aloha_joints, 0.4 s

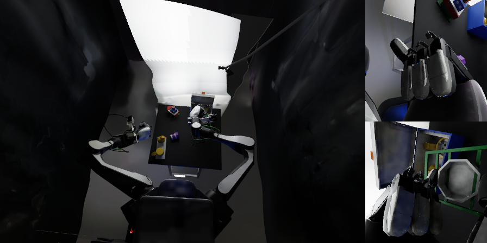R joints -9 -82 62 -75 -61 -24, 514 -129 129, 10 -20 -98, -97 -23 -5, 58, tips 39 114 69, 42 30 76, 23 74 5, 38 72 -9, 49 71 -26. L joints 55 -36 59 43 -35 102, 457 318 104, 45 41 -79, 28 -91 -31, 30, tips 34 -100 74, 34 -44 76, 17 -76 7, 31 -76 -4, 42 -80 -24. Camera -171 -5 1272, 51 2 -86, 4 -100 0
[0.964, -0.629, 1.036, 0.742, -0.614, 1.775, 0.32, 0.034, -0.100, 0.074, 0.034, -0.044, 0.076, 0.017, -0.076, 0.007, 0.031, -0.076, -0.004, 0.042, -0.080, -0.024, -0.165, -1.432, 1.084, -1.312, -1.061, -0.411, 0.62, 0.039, 0.114, 0.069, 0.042, 0.030, 0.076, 0.023, 0.074, 0.005, 0.038, 0.072, -0.009, 0.049, 0.071, -0.026]

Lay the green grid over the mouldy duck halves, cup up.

[0.964, -0.629, 1.036, 0.742, -0.614, 1.775, 0.39, 0.034, -0.100, 0.074, 0.034, -0.044, 0.076, 0.017, -0.076, 0.007, 0.031, -0.076, -0.004, 0.042, -0.080, -0.024, -0.233, -1.171, 1.144, -1.591, -0.201, -0.386, 0.14, 0.039, 0.114, 0.069, 0.042, 0.030, 0.076, 0.023, 0.074, 0.005, 0.038, 0.072, -0.010, 0.049, 0.071, -0.026]
